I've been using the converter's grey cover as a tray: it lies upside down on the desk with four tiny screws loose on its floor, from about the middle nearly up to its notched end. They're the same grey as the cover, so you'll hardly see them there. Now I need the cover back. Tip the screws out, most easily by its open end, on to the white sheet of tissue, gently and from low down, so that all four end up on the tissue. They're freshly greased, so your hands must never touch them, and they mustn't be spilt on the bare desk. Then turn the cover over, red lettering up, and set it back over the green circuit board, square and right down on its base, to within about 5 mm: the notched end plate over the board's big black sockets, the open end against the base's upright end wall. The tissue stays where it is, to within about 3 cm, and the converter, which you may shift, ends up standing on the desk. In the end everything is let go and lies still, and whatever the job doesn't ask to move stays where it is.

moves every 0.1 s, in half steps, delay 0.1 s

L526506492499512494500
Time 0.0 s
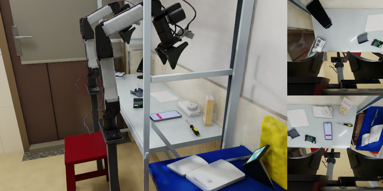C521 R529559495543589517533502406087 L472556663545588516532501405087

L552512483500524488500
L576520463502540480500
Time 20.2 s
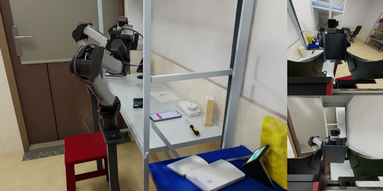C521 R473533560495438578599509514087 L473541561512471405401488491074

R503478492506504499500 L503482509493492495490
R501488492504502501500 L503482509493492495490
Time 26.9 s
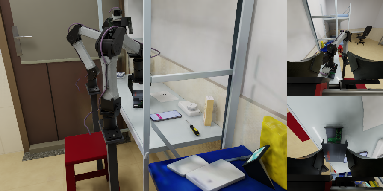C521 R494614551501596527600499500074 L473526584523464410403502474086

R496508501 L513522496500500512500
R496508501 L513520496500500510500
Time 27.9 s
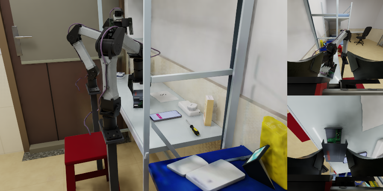C521 R494614551502596528600498500074 L473527584524465410403499474086

R496508497 L509516497501500506500
R494508497 L509514497
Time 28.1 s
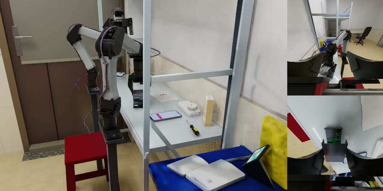C521 R494614551502596528600498500074 L474527584525465410403498474086

R496508497 L508514499
R496508497 L508512499
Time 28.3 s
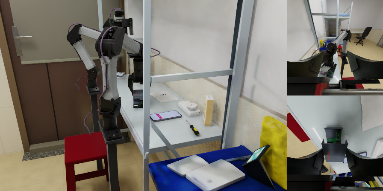C521 R494614551502596528600498500074 L474527584525465410403498474086

R496508497 L508512499
R496508497 L506512499
R496506497 L506512499
R496506497 L506512499
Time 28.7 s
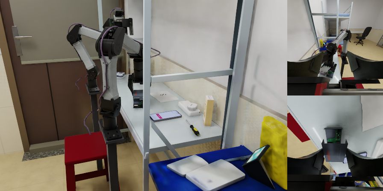C521 R494615551502596528600498500074 L474527584525465410403498474086

R497504495 L506512499
R497504495 L506512499
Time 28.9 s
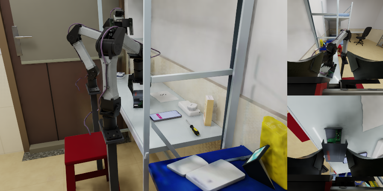C521 R494615551501596527600499500074 L474527584525465409403498474086

R497504495 L506512499
R497504495 L506512499
R497504495 L506512499
R497504495 L506512499
R497504495 L506512499
R496502497 L506512499
L504510499
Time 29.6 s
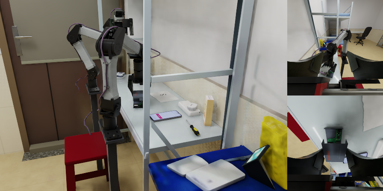C521 R494615551501596527600499500074 L474528584525466409403498474086

L502504500
hold
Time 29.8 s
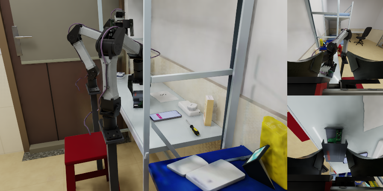C521 R493615551501596527600499501074 L475528584525466409403497474086

hold
R500504502
R501506506
R500516512
R501522518
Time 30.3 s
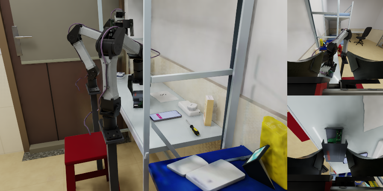C521 R493616551501596527600499501074 L475528584525466409403497474086

R501520518
R501518516
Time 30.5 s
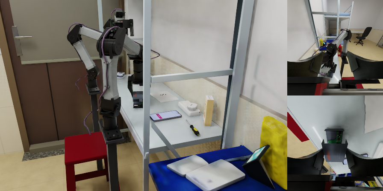C521 R493617552500596527600499502074 L475528584525466409403497474086

R501514514
R501516514
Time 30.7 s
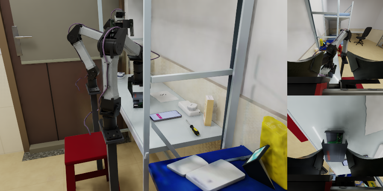C521 R493619553500596527600499503074 L475528584525466409403497474086

R501516514500502500490
R500518512
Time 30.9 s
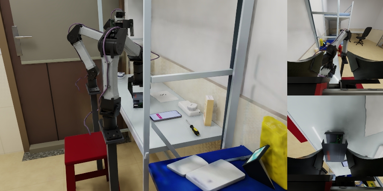C521 R493620554500596527600499503074 L475528584525466409403497474086

R500516512
R500510510
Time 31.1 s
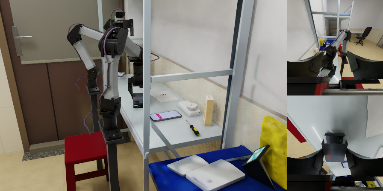C521 R493621555500596527600499504074 L475529584525466409403497474086

R503506507
R502502502
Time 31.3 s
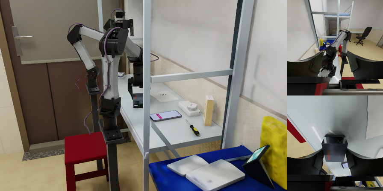C521 R493622556500596527600499504074 L475529584525466409403497474086

R502502502
hold
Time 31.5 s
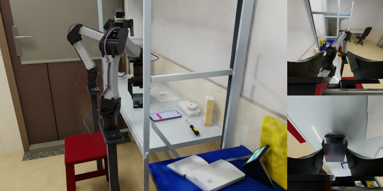C521 R493622556500596527600499504074 L475529584525466409403497474086

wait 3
R500508498498502502490
R497514495496498501490
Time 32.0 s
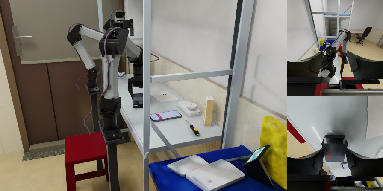C521 R493622556500596527600499503074 L475529584525466409403497474086

R497518495493498503490
R497520493493498503490
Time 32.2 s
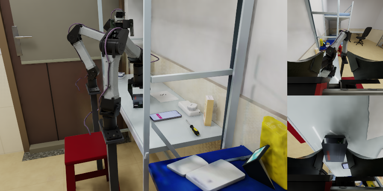C521 R493623556499597525600500504074 L475529584525466409403497474086

R497520493493498503490
R497516493493498503490
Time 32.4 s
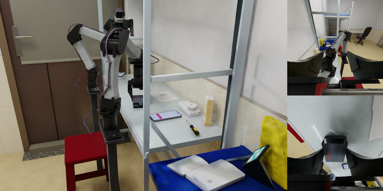C521 R492625555499597524600501504074 L475529584525466409403497474086

R500512500498502502490
R501510506500506502490
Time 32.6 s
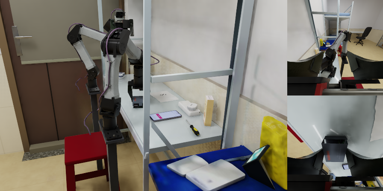C521 R492626555498597523600501504074 L475529584525466409403497474086

R503506509502506500490
R502504511504506501490
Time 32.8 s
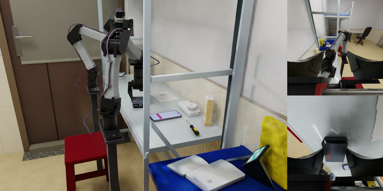C521 R492627556498597523600501503074 L475529584525466409403497474086

R503502509
R501500504
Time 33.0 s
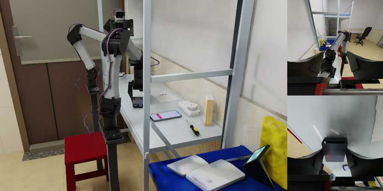C521 R493627556498597524600501501074 L475529584525466409403497474086

hold
hold
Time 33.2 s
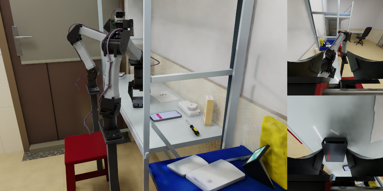C521 R493627557499597524600501501074 L475529584525466409403497474086

hold
R500504500
R500508502498500500490
R500512502
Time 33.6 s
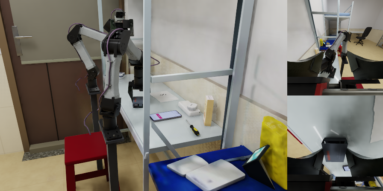C521 R493627557499597524600501501074 L475529584525466409403497474086

R500514502
R500514500498500502490
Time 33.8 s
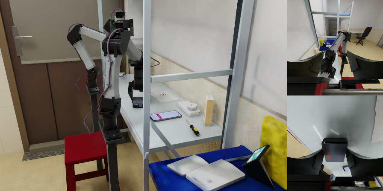C521 R493628557498597523600501501074 L475529584525466409403497474086

R500514498
R499512496
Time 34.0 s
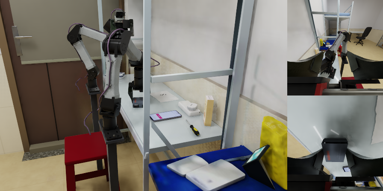C521 R493628557498597524600501501074 L475529584525466409403497474086

R499512496
R499512496
R499512496
R499512496
R499512496
R499512496
R499512496
R499512496
R499512496
R499512496
R499512494
R499512496
R499512496496500501514
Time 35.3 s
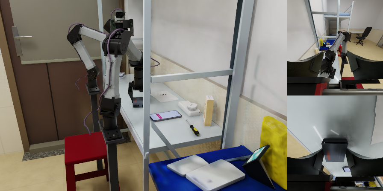C521 R493628557499597524600501501074 L475529584525466409403497474086

R499512496496500501514
R499512496496500501513
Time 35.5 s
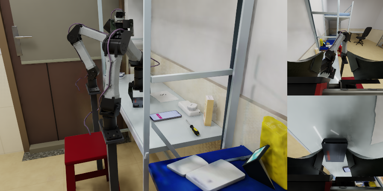C521 R493630557498597523600502501085 L475529584525466409403497474086

R499502496
R499502494
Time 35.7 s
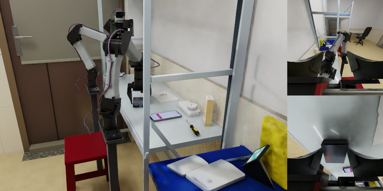C521 R493630557498597523600502501086 L475529584525466409403497474086

R499502496
R496492489502500500500
R493482484504500499500
R491466482509500497500
R489448482511500496500
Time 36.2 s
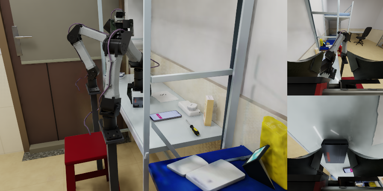C521 R492630557499597524600501501086 L475529584525466409403497474086

R490416478507500497500
R490388476502500500500
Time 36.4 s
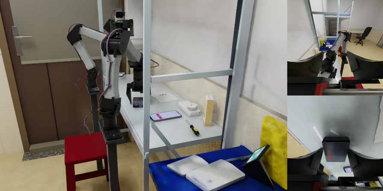C521 R492628556499597525600500501086 L475529584525466409403497474086

R495378471489500506500
R501376472480500509500
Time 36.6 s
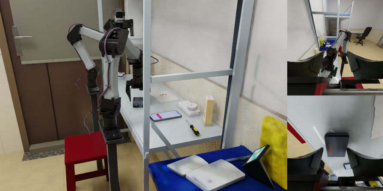C521 R491622555499597525600501501086 L475529584525466409403497474086

R505392483484500507500
R505418483487500506500
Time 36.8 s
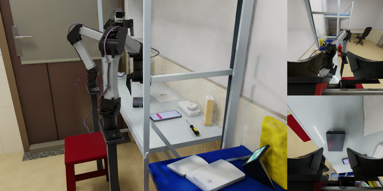C521 R492613557499597525600501501086 L475529584525466409403497474086

R501448486493500503500
R496458497502498498500
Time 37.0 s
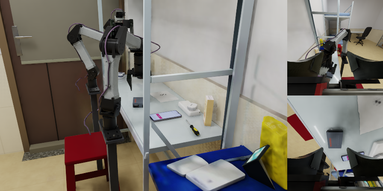C521 R493608557498597523600502500086 L475529584525466409403497474086

R496466499
R498466500
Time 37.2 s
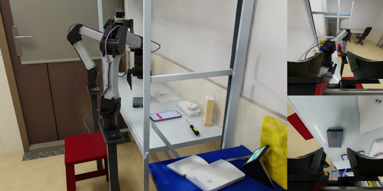C521 R493608557498597522600502500086 L475529584525466409403497474086

R500466498
R500466498
R500466498
R500466498
R500466498
R500468498
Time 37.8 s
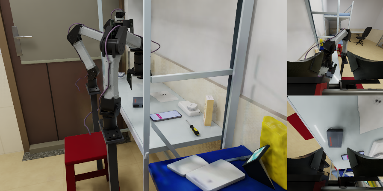C521 R493607557498597522600502500086 L475529584525466409403497474086

R498472498
R498480498
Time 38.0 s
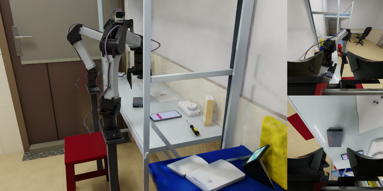C521 R493605557499597524600501500086 L475529584525466409403497474086

R498490498
hold
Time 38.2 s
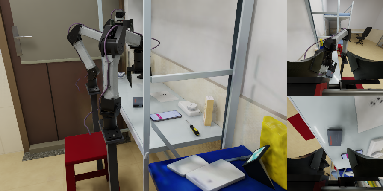C521 R493604557499597525600501500086 L475529584525466409403497474086

hold
hold
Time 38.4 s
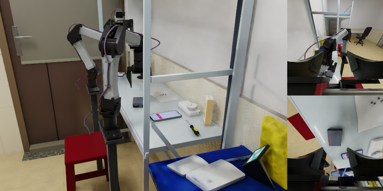C521 R493604557499597524600501500086 L475529584525466409403497474086

hold
hold
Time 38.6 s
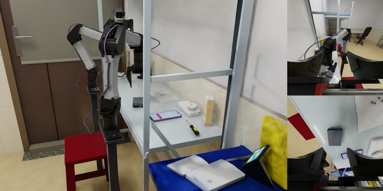C521 R493604557499597524600501500086 L475529584525466409403497474086

hold
hold
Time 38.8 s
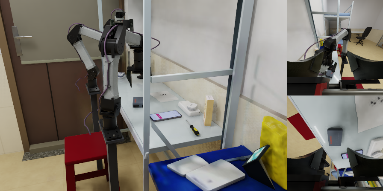C521 R493604557499597524600501500086 L475529584525466409403497474086

hold
hold
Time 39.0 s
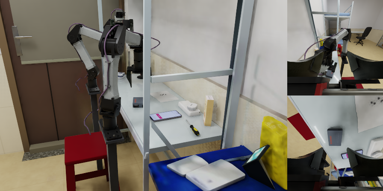C521 R493604557499597524600501501086 L475529584525466409403497474086

hold
hold
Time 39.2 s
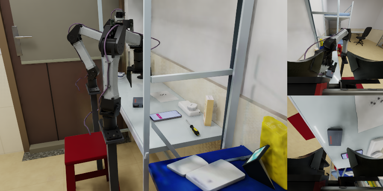C521 R493604557499597524600501501086 L475529584525466409403497474086

hold
hold
